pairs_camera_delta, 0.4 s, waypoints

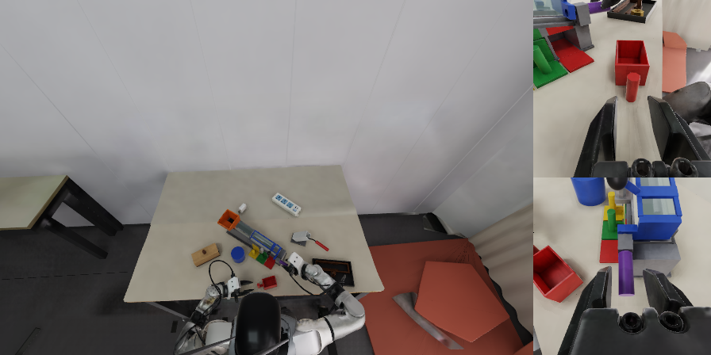R 88 404 995, -69 4 72, 53 -66 54, 28. L -70 496 966, 92 3 39, 25 72 -65, 27. Camera 1093, -3 -65 -76

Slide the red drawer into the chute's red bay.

R: position x=+0 y=+1 z=+0 rotation rx=-0.3 ry=+0.1 rz=+0.1 grip=+1 | L: position x=+37 y=+2 z=+15 rotation rx=+0.1 ry=+0.6 rz=+0.8 grip=+1
